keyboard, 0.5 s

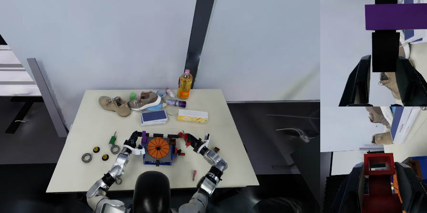R 184 823 486, -65 5 76, 2 100 -5, 33. L -109 827 502, 35 1 94, -1 100 -1, 26. Camera 987, 2 75 66, 100 -3 0

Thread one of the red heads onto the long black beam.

R> a6 f11 w4 k1 e1 j2 x33 L> x26
